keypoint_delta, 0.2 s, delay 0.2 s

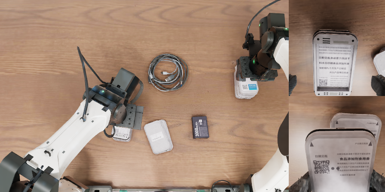R 315 803 339, -3 100 3, 100 3 2, 60. L -84 808 206, 6 99 11, 99 -4 -15, 79. Camera 890, -2 95 33, 100 2 0

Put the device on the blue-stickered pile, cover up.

R510519500515501515501497507 L505506501504499496495499500
